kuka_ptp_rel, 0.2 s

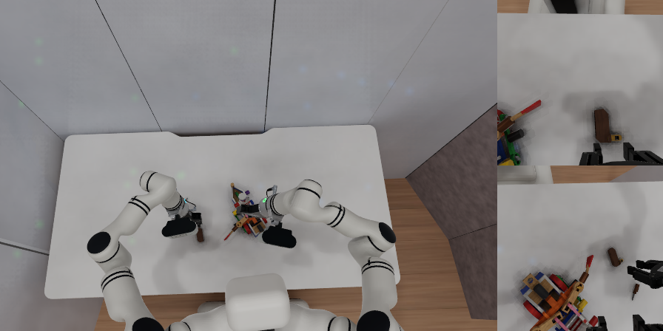R joints 56 102 72 93 61 -86 73, 331 23 204, 12 46 -88, 13 87 47, 34. L joints -52 -88 -53 -55 -82 78 -31, 328 201 68, -14 -18 -97, -12 98 -16, 31. Camera 68 22 1350, 34 -1 -94, -3 -100 0

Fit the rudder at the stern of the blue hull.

R: GRIP(35.0)
L: PTP_REL {A1 0.43, A2 -0.57, A3 0.37, A4 -0.23, A5 0.46, A6 -0.72, A7 -0.35}
L: GRIP(30.1)
